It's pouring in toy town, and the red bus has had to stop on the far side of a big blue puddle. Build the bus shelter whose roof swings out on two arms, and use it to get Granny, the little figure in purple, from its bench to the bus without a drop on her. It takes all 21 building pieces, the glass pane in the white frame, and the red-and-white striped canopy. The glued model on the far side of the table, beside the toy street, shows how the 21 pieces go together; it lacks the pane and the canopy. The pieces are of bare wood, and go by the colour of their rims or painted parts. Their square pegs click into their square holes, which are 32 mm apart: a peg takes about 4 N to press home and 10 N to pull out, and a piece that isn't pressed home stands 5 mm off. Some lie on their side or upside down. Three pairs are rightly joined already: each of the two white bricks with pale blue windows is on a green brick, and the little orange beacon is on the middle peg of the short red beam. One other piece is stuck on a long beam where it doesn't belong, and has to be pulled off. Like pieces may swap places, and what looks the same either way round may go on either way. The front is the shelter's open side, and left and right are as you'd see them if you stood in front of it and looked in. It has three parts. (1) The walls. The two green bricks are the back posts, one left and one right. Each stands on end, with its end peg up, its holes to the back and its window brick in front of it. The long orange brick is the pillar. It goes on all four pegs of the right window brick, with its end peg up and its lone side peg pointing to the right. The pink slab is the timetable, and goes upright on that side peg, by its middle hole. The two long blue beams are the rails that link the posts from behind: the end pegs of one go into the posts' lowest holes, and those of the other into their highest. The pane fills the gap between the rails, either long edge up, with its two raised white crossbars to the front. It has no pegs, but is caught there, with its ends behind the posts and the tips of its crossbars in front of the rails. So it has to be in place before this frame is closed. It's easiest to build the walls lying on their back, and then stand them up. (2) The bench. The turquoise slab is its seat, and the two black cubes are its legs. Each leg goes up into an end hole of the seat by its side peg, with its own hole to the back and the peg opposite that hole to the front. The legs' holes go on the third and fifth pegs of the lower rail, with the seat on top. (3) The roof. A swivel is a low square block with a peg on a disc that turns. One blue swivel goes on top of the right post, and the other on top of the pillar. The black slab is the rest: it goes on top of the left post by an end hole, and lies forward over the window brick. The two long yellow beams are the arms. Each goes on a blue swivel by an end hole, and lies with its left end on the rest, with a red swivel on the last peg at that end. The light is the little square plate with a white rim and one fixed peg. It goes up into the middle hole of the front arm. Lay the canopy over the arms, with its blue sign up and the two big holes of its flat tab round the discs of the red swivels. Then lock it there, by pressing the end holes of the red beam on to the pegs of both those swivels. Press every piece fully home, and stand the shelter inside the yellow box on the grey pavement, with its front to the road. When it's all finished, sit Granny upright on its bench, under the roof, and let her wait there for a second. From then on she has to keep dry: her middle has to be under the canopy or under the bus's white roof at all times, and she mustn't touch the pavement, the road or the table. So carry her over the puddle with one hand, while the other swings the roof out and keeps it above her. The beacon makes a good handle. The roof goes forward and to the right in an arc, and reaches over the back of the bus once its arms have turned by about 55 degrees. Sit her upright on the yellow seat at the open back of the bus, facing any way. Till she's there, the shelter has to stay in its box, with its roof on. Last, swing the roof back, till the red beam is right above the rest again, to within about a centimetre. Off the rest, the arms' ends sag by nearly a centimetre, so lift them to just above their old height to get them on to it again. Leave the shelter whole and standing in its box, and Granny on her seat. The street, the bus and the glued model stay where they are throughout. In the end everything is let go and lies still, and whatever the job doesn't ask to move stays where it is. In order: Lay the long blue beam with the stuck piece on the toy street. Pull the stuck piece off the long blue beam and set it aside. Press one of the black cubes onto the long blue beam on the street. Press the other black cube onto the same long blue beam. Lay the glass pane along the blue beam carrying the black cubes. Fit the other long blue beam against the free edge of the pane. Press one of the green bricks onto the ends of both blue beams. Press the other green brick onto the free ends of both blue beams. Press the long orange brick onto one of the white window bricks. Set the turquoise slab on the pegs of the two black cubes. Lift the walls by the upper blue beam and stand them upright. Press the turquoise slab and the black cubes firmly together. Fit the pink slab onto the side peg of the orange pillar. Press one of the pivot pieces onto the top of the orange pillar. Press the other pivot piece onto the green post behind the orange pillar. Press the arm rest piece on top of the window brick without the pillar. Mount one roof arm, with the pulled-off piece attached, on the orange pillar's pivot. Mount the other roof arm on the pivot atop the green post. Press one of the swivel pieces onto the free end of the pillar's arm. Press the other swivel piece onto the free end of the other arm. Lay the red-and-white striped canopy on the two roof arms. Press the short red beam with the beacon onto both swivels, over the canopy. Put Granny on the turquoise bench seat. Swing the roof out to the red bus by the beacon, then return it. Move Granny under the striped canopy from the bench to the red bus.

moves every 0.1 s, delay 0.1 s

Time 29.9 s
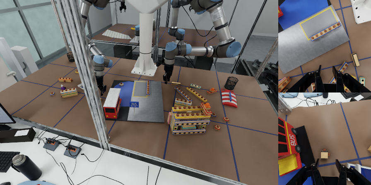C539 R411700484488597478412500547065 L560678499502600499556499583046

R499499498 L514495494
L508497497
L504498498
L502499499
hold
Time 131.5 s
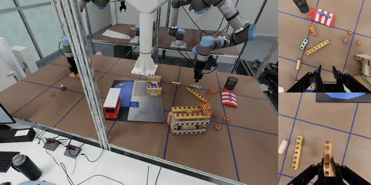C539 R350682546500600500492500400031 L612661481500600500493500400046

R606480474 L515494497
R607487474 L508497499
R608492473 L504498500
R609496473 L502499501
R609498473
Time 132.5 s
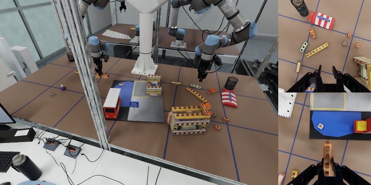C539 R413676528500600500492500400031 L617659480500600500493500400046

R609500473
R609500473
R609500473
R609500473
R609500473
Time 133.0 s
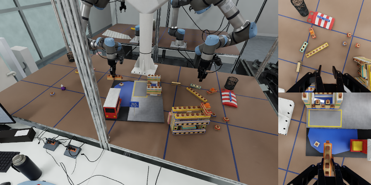C539 R446676520500600500492500400031 L617659480500600500493500400046

R609500473
R609500473
R609500473
R609499473
R610499473
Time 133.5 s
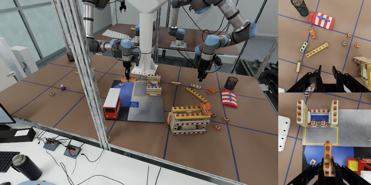C539 R478676511500600500492500400031 L617659480500600500493500400046

R610499473
R606499474
R602499476
R591499478
R581499481
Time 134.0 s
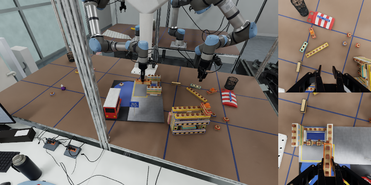C539 R510676503500600500492500400031 L617659480500600500493500400046

R565501485
R552503488
R536507492
R523511495
R514509498
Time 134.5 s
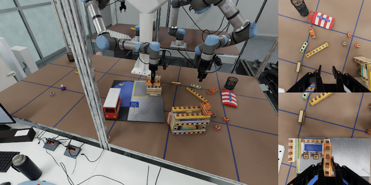C539 R528677498500600500492500400031 L617659480500600500493500400046

R508507499
R505504500
R503502500
R502501500
R502500500
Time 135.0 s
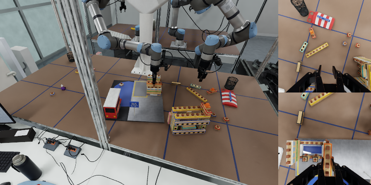C539 R530679497500600500492500400031 L617659480500600500493500400046

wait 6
R500501501500499499490
R500502502
R501502502
R500503503
R499505502
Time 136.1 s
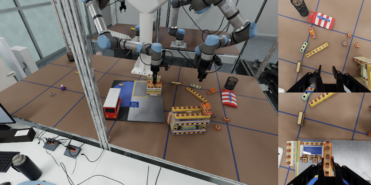C539 R531679498501600500493500400031 L617659480500600500493500400046

R499505502
R499505501
R499505501
R498505501
R498505501
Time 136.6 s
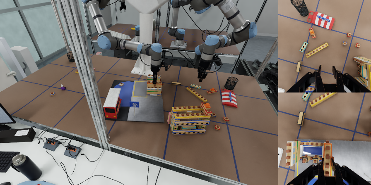C539 R532679498501600500493500400031 L617659480500600500493500400046

R498504501
R498503501
R498502500
hold
hold
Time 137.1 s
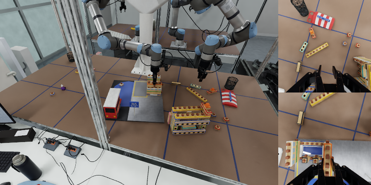C539 R531680498501600500493500400031 L617659480500600500493500400046

R500500500
hold
R500500500
R500501500
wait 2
R501502500
hold
R501502500
R501502500
R501502500
R501502500
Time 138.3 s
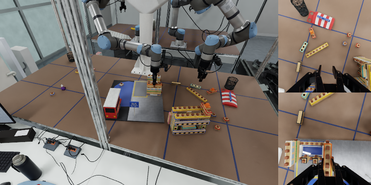C539 R531681498501600500493500400031 L617659480500600500493500400046

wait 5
R501500500
R501501500
R501502501
R500502501
R500502501
R500503501
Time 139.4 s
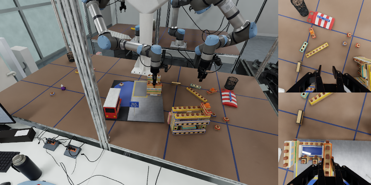C539 R531682498501600500493500400031 L617659480500600500493500400046

R499503501
R499504501
R498504501
R497505501
R497505501
R497506502
R497506502
R497506502
R497506502
R497507502
R497507502
R497507502
R497507502
R497507501
R497506501
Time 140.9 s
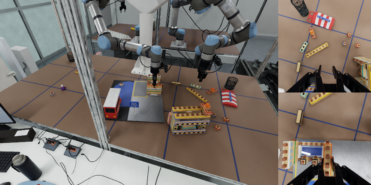C539 R531684498501600500493500400031 L617659480500600500493500400046

R497505501
R500500500
hold
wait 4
R500500500500500500514 L503504504499501501508
R500500500500500500514 L505508508500503502508
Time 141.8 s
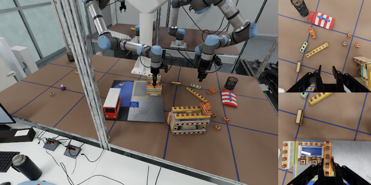C539 R531684498501600500493500400031 L617659480500600500493500400046

R500500500500500500514 L512517518500506504508
R500500500500500500514 L517525527501509505508
R499494500500500500513 L526536540502513507500
R499487500 L534546550503516508500
R498475501 L541554560503519509500
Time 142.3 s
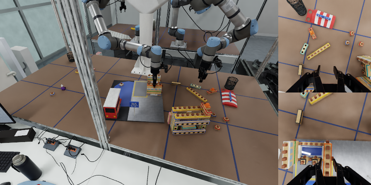C539 R531684498501600500493500400045 L621665486496600501486500401054

R497465501 L546559567504521510500
R489463503 L548562571504522511500
R481464506 L550562572504522512500
R466471512 L547558568504521511500
R451478518 L544554564503519510500
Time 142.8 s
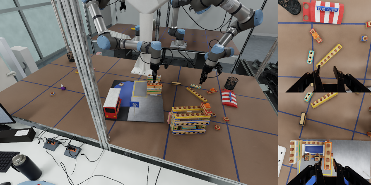C539 R530675500501600500493500400045 L634683504486599506465501406054

R435480525 L538545555503517509500
R422481531 L533539547502514507500
R413481535 L525529535502511506500
R407480538 L520522526501508504500
R403480540 L513514517501505503500
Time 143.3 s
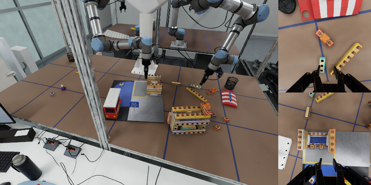C539 R511669507501600500493500400045 L644696520479597512450500414054

R402479541 L508509510501503501500
R402479541 L505505506
R403479541 L503503503
R409480538 L502501502
R415482536
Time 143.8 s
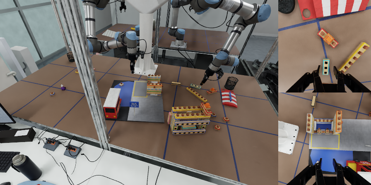C539 R483663520501600500493500400045 L647699523478597514447500415054

R427484530
R437486526
R451489520
R463491515
R476494510
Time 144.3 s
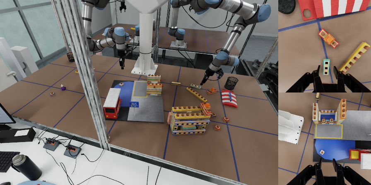C539 R462659529501600500493500400045 L647699524478597514447500415054

R485496505
R491498503
R495499501
R496499500
R497499500
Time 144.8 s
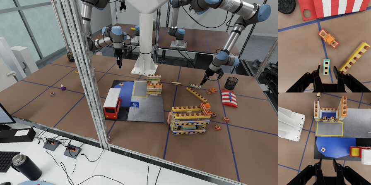C539 R458658531501600500493500400045 L647699524478597514447500415054

R498499499
hold
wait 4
L498506500
L496512501
L493523503
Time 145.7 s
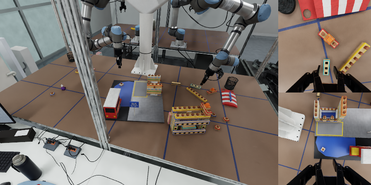C539 R457657531501600500493500400045 L647699524478597514447500415054

L490531504
L490532505
L491530504
L493524504
L495519503
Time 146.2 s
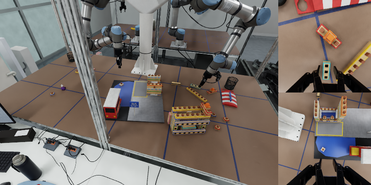C539 R457657531501600500493500400045 L645707524478597514447500415054

L496513502
L497509502
L498505501500500501460
L499502501500500501460
L499501500500500501460
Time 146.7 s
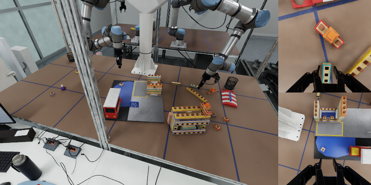C539 R457657531501600500493500400045 L644711525478597514447500415054

hold
L500500500500500500460
L500500500500500500470
L500500500500500500470
L500500500500500500470
